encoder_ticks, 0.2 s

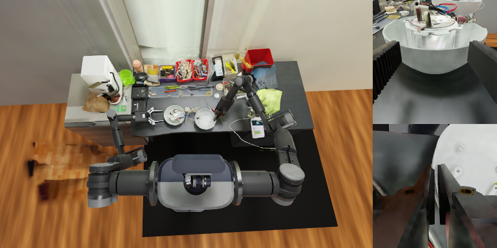R joints -39 74 49 -58 68 109 -152, 443 -173 68, -40 32 -86, 3 94 33, 3. L joints -103 -95 69 -80 -69 102 92, 466 200 59, 13 -97 -20, -99 -14 0, 64. Camera -16 36 1355, 31 0 -95, 0 -100 1
1606,2895,2610,1384,2826,3286,313,3,875,965,2836,1134,1262,3207,3090,64

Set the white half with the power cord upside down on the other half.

1596,2882,2660,1310,2869,3292,505,0,882,978,2859,1132,1247,3191,3083,63
